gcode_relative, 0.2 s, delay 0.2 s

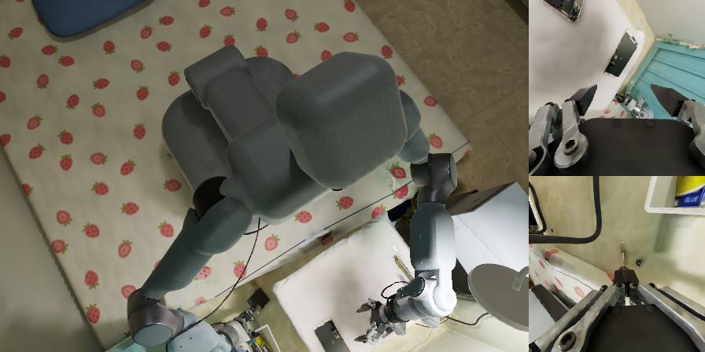R 283 -333 97, -7 51 -86, 10 -85 -51, 2. L 472 -62 382, 7 -61 -79, 51 -66 55, 92. Camera 124 -184 1516, -19 12 -98, 54 84 0

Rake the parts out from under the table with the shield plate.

T1 G91 G1 X-17.4 Y26.5 Z9.5 A5.0 B0.8 C-5.7 S0.0
T2 G91 G1 X0.0 Y0.0 Z0.0 A0.0 B0.0 C0.0 S92.3
